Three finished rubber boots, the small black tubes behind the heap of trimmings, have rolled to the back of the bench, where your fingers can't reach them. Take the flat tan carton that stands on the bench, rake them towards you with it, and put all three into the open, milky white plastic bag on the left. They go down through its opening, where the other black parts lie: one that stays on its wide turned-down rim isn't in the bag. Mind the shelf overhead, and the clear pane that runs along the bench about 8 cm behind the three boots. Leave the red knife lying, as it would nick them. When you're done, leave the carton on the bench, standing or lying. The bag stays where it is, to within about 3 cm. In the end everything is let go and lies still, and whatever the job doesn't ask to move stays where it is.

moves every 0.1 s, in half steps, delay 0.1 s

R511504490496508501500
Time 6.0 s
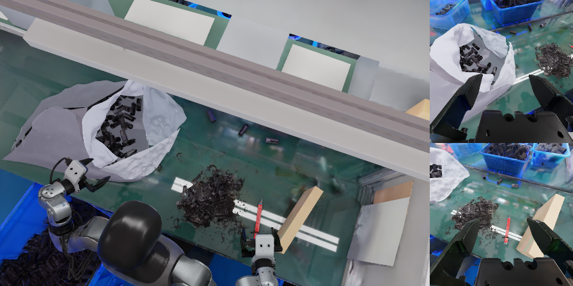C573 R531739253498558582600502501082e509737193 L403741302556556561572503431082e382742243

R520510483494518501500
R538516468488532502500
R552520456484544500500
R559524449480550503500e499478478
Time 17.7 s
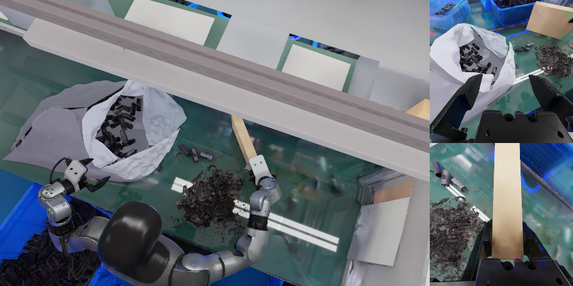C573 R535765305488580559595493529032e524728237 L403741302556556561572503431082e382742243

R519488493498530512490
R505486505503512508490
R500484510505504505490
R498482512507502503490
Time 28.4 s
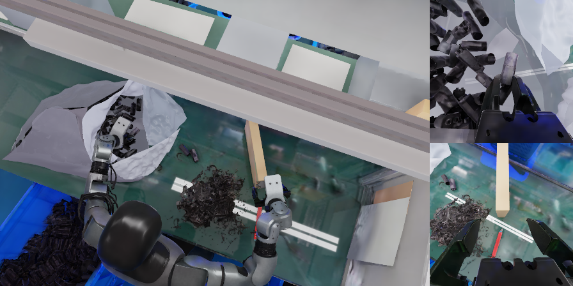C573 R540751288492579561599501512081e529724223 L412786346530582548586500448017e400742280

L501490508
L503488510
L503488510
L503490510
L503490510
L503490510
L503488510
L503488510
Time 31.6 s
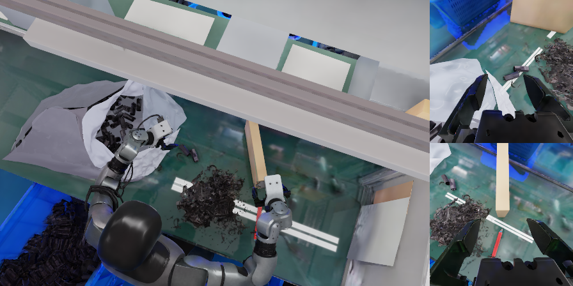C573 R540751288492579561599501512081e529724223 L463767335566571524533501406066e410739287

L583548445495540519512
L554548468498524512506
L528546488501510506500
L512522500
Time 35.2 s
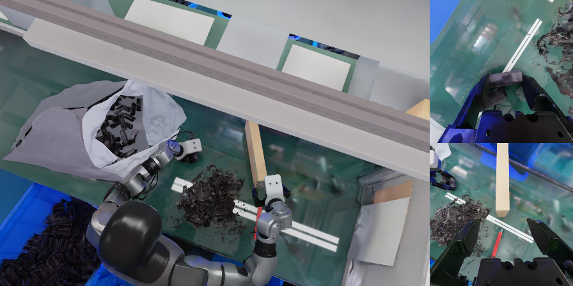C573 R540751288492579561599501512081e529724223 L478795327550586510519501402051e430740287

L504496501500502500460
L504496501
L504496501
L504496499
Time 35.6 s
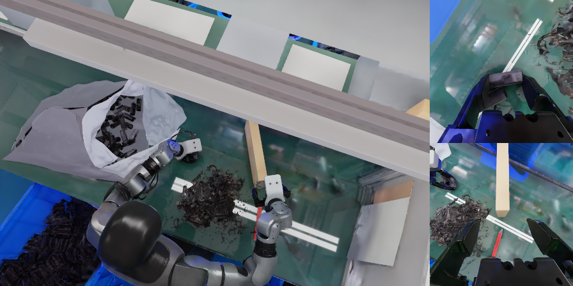C573 R540751288492579561599501512081e529724223 L478795327550586510519500402051e431739287

L504496499
L504496499
L504496499
L504496501
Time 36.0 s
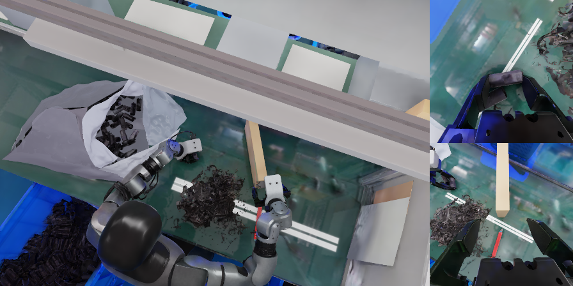C573 R540751288492579561599501512081e529724223 L478795327550586510519500402051e431739287

hold
hold
L504496501
L504496501
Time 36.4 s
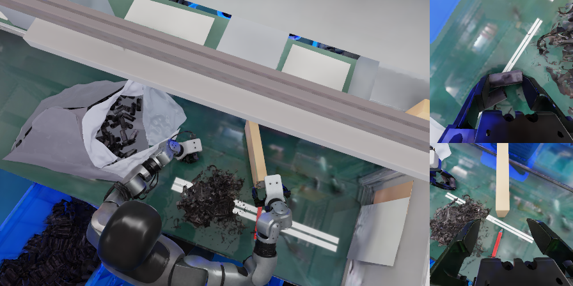C573 R540751288492579561599501512081e529724223 L478795327550586510518500402051e430740287

L502474502503498493490
L498450502502496490490
L491410507503490481490
L484386513504486475490
L452390527508478471490
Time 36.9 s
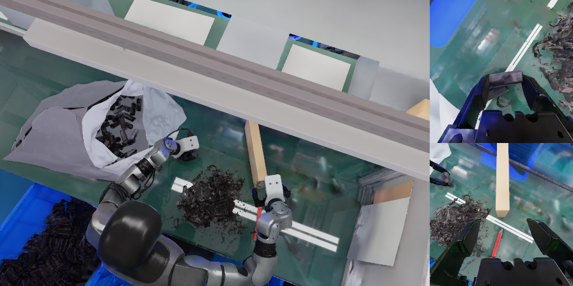C573 R540751288492579561599501512081e529724223 L476785328554583514522502402051e424741287

L426404543510470470490
L402420559510464470490
L395428566512462470490
L380440562510458474490
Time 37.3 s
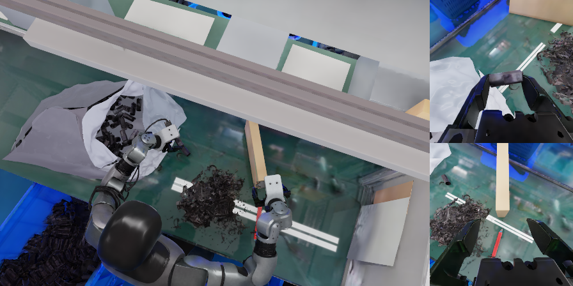C573 R540751288492579561599501512081e529724223 L462771336562573529539502408051e412741286

L375446559509454478490
L373462541504450489490
L370478523499448496490
L370492507495448505490
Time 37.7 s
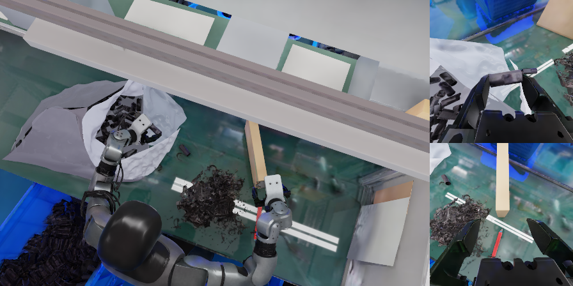C573 R540751288492579561599501512081e529724223 L440765344558566547563500422051e402742282

L372498499491448509490
L390526492484456515490
L403552490480464517490
L434576494478478517490
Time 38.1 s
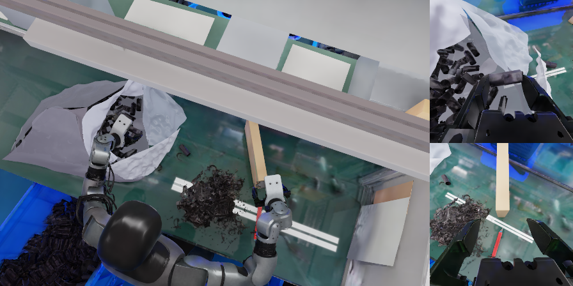C573 R540751288492579561599501512081e529724223 L421768343540573555581499442051e398742279

L457590494478488515490
L479576495487496510490
L488554498495498507490
L490524501
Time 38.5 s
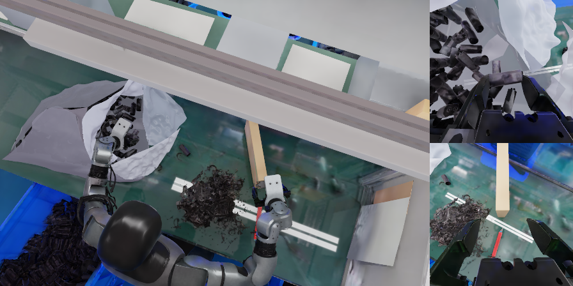C573 R540751288492579561599501512081e529724223 L415781342531581549585499448051e399743278

L490512500
L490504500
L490502500
L490502498
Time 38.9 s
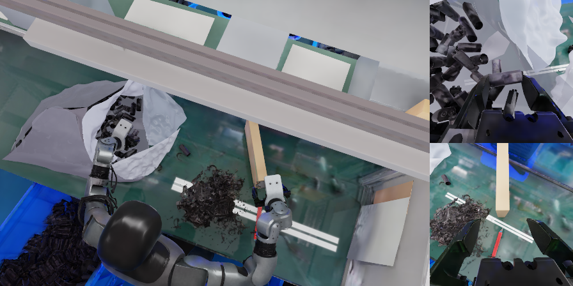C573 R540751288492579561599501512081e529724223 L415783343531581549585500448051e399744278

L490502498
L490502500
L492500499
L490500500
L492500499
L492500499
L492500499
L492500499
L492500499500498502517
L492500499500498502517
L492500499500498500513
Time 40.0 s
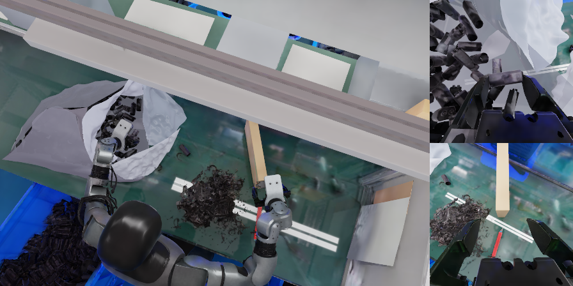C573 R540751288492579561599501512081e529724223 L415783342530582549585500448059e399744277

L494500499
L494500501
L494498501
L494498501
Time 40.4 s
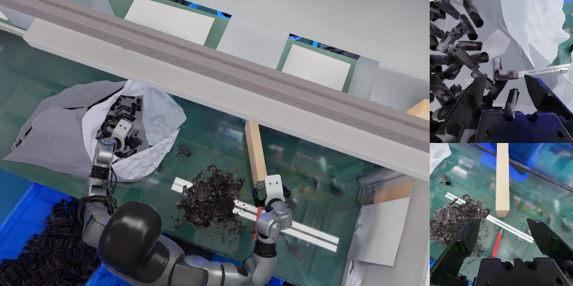C573 R540751288492579561599501512081e529724223 L415784342530582549586500448066e399744277

L496474503506500497500
L499450504509500495500
L509412507517504489500
L521388507522508485500
L550412507520526483500
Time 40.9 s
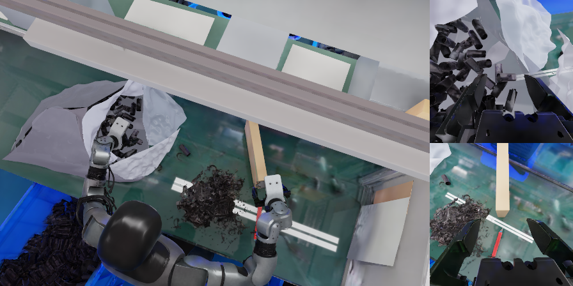C573 R540751288492579561599501512081e529724223 L415774343533577555585501447066e397743278

L574444509516540485500
L586472509512550488500
L590486507508552489500
L585492503509554491500
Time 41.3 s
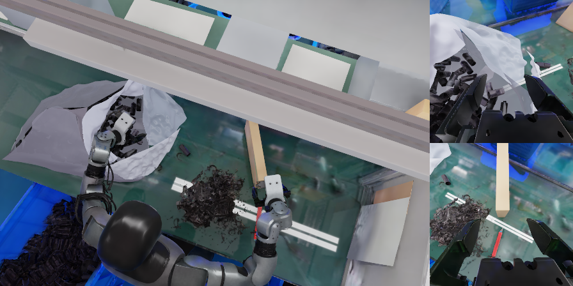C573 R540751288492579561599501512081e529724223 L429763345552568551570500428066e397740280

L585494501509554493500
L576500493508554501500
L569506486507552509500
L557516475507550519500
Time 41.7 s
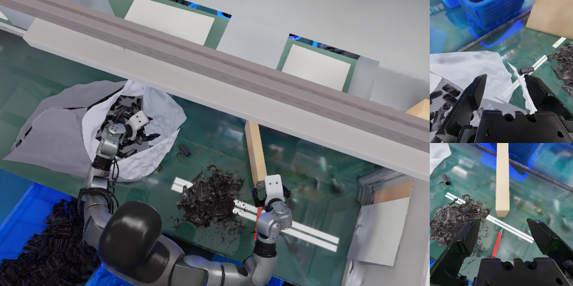C573 R540751288492579561599501512081e529724223 L444762345569563534543503410066e401737285

L550520468508548523500
L545522465510546527500
L545520465510546527500
L544518467510548527500
